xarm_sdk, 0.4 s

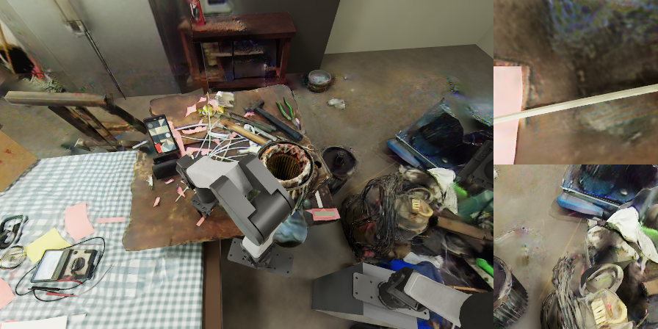R 310 -308 211, 70 -27 -66, -36 -93 1, 46. L 74 407 12, -1 -1 -100, -35 -94 1, 12. Camera -122 191 728, 51 15 -84, 27 -96 -1
right.set_servo_cartesian([309.7, -307.9, 210.7, 179.3, -48.9, -20.4])
right.set_gripper_position(532)
left.set_servo_cartesian([73.6, 407.4, 12.3, 179.3, 0.4, -20.2])
left.set_gripper_position(143)

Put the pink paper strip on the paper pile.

right.set_servo_cartesian([309.5, -307.7, 210.7, 179.3, -48.9, -20.4])
right.set_gripper_position(534)
left.set_servo_cartesian([85.9, 400.9, 83.8, 185.1, -1.4, -16.8])
left.set_gripper_position(102)
